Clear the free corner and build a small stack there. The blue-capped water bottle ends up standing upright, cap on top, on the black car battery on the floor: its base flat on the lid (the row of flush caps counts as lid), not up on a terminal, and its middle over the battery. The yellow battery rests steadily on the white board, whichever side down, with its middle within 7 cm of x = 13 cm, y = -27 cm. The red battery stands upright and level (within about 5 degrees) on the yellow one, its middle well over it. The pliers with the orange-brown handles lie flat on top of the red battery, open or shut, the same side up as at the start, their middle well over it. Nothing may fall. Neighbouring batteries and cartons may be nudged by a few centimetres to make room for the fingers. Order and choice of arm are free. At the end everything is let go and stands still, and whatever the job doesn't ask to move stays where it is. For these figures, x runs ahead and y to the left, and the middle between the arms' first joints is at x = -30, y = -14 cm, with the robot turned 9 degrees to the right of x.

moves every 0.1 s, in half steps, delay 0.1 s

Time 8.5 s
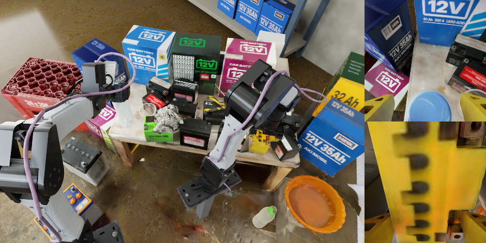C555 R576693364497600500598502479055 L440656398506559580600500493053

R493504503498500498460 L500502498498500500460
R494504501498500498460 L500502498498500500470
R496504499499502496460 L500502498498500500470
R496504499 L500502498498500500470
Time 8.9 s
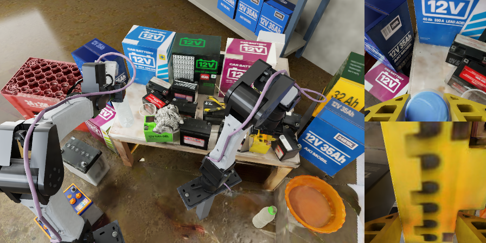C555 R576693364496600500598504480048 L440656398506559580600500492030

R496488499 L500478498
R498472502 L500454498
R498450502 L500434500
R499428504 L500414502
R501412504 L500416508513500498490
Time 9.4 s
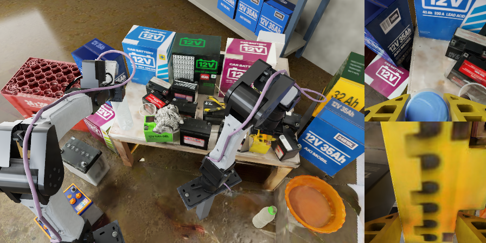C555 R575693364496600499598504479048 L440656396506565575600500492030

R505402507501500494490 L501416516519500497490
R513400517508500489490 L504416523527500497490
R522402526513500484490 L503414525527500497490
R527404531516498481490 L503414527529500497490
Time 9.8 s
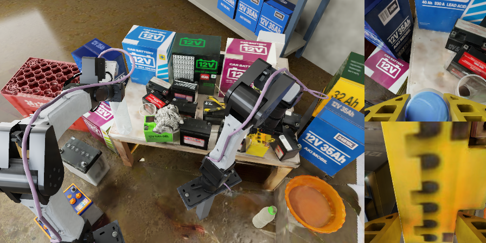C555 R572689361489599492597509478048 L440656395505570572600500492030

R529404532518498479490 L501414527529500497490
R527404529518498479490 L503418527529500497490
R523404529518498479490 L504422523527500497490
R522404526518498479490 L503432519525500499490
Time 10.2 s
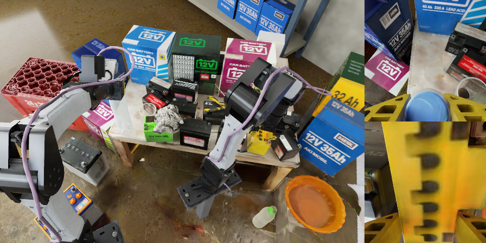C555 R573686362489599492597509478048 L440654396505568573600500492030

R520402524518498479490 L501442514521500498490
R522406526518498479490 L502460513514500499490
R522410526518498479490 L500480510508500500490
R522414526519498477490 L501500504
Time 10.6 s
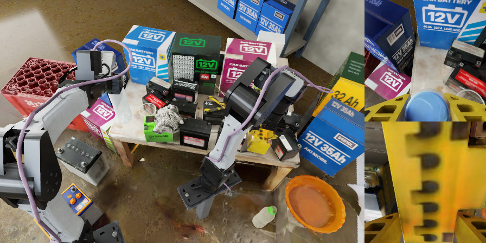C555 R573684362488599491597510478048 L440645398506561579600500492030

R522418526519498477490 L500510500
R522418526519498477490 L500512498
R522418526519498477490 L500512498
R522422524518500479490 L500512498
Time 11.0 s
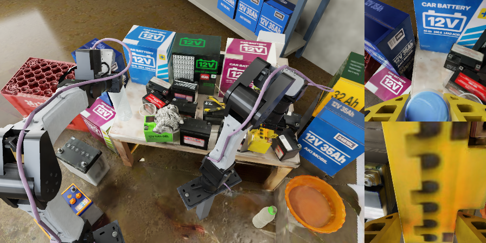C555 R573682362489599492597509478048 L440645398506559580600500492030

R521438520516500481490 L500512498
R515458515513500484490 L498512498
R509480508508500491490 L498512498
R505494505503500494490 L500512498
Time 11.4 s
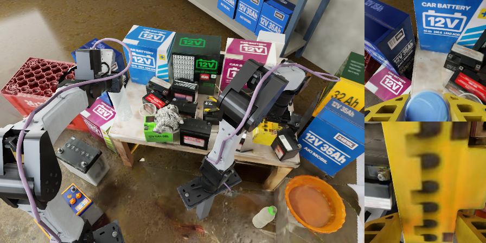C555 R575674364496600498598504479048 L440645398506559580600500492030

R507500505 L500512498
R509500506 L500512498
R509500506 L498510498
R509500506 L500510498
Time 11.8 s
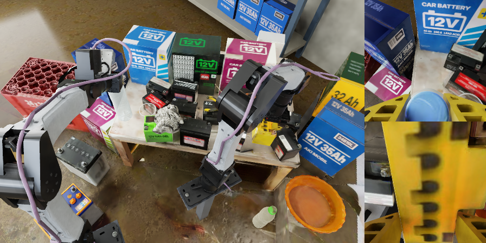C555 R574674364495600497598504479048 L440645398506559580600500492030

R509500506 L500510498
R507500505 L500510498
R504500503 L498510498
L498510498
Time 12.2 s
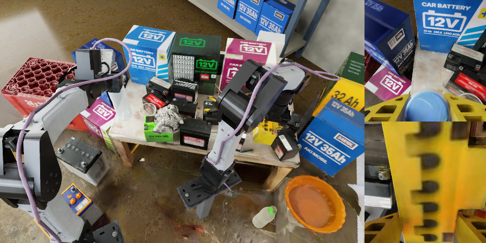C555 R575674364497600498598503479048 L440645398506559580600500492030

L500510500
L500508500
L500506500
L500506500
L500506500
L500506500
L500504500
hold
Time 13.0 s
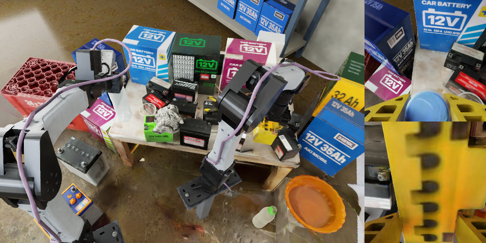C555 R575674365497600498598502479048 L440645398506560580600500492030

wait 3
R498476500 L481500494500494500490
R498450500 L461500489500490500490
R490424500 L444498483500486500490
R481404503 L430490481502482500490
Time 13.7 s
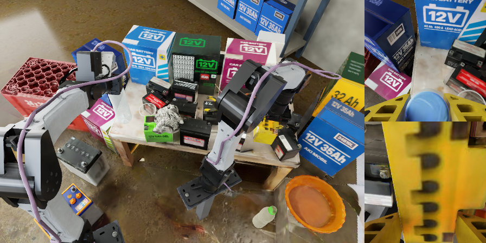C555 R575671364497600498598503479048 L439648397505562579600500493030

R462408507 L422476481506480499490
R442418507 L424466480508482500490
R421442508497500506490 L429456479510482500490
R411458508494502509490 L431450479513484498490
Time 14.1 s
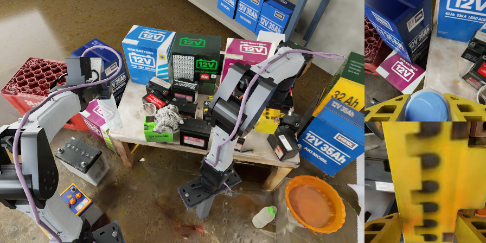C555 R571657367501600501598499480048 L427652395497565576600501503030

R409468509497502507490 L433450477514484501490
R412472512499504506490 L433454475512484500490
R415472517506506501490 L433458477512484500490
R417476517508508500490 L433456479512484500490
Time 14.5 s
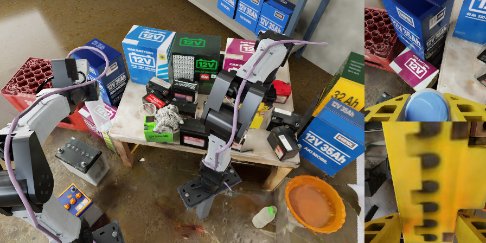C555 R556652369500600500599500484048 L417651392491564576599501511030

R417482517508508501490 L433456479512482500490
R417488517506508503490 L433456479512484500490
R417494517505508505490 L435458480512484500490
R419496521507508505490 L433462477512484500490
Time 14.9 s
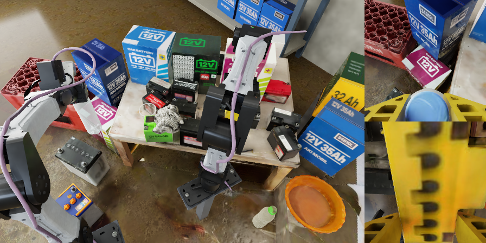C555 R542646371501600506599500485048 L406651389484564575598501520030

R420496524507510505490 L435470478512484502490
R423496528505510505490 L439476480512484502490
R423498532503510505490 L442482483514486503490
R424496537506510503490 L444486485514486503490
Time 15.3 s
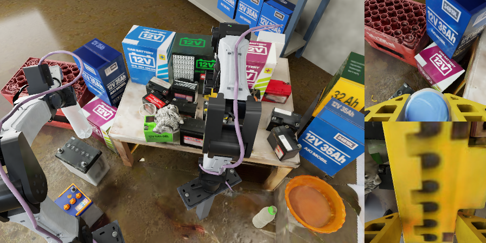C555 R528644372498600508599503486048 L396653385478565572596501529030

R423494543506510503490 L445494488516488503490
R422490548506510503490 L447502492514488503490
R421490554506510503490 L452512495514490503490
R420494560506510503490 L457520500512492502490
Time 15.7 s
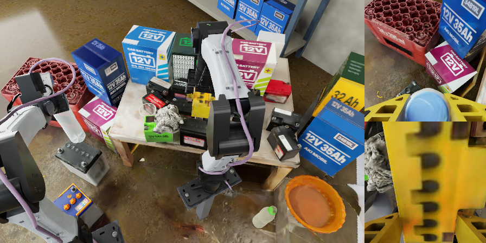C555 R514643373495600508599506486048 L388657382472564571593501535030

R418500560504510503490 L463532503512492502490
R414502559504508503490 L465544504510494502490
R412504559504508501490 L467548502510494502490
R410502558504506501490 L467544502510494502490
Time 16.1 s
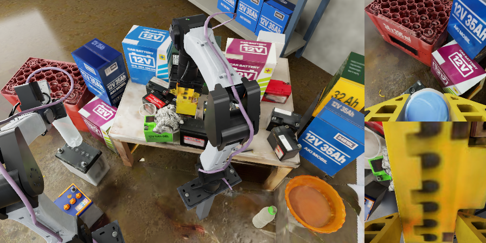C555 R501643376494600506599507486048 L383665380469564571592501539030

R410502558506508501490 L467540504511494504490
R410504558508506501490 L468536506511494504490
R409506554508506501490 L468536508511496504490
R409506552506506501490 L470536507511496504490
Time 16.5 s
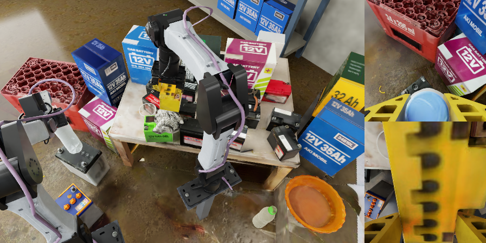C555 R487642380493600505599508486048 L380676379467564569591501542030

R407506554508506501490 L475536505511496504490
R405506553510506502490 L480538507511498504490
R405506551511504504490 L486526508509498504490
R405506549511504504490 L488516508509500504490
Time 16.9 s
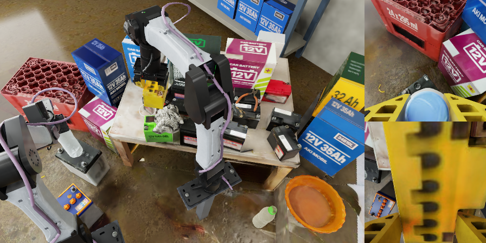C555 R473642383491599505598510485048 L377685378465564569590501544030

R405506551511504504490 L488506508509500504490
R403506553513504505490 L488502508511500504490
R403508551513502506490 L488504508510500502490
R404508547513502506490 L491508504508500501490
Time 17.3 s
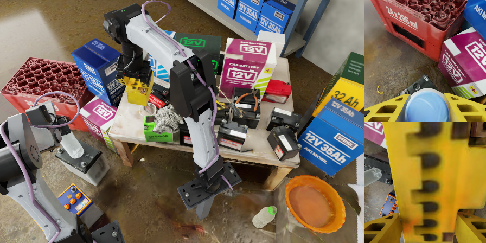C555 R459643387488599506598513485048 L377688379465562570590501544030

R406516546513502506490 L491512502506500501490
R406524546511502504490 L494512501506500501490
R415544543510502502490 L494506501
R423560543507502497490 L494504501
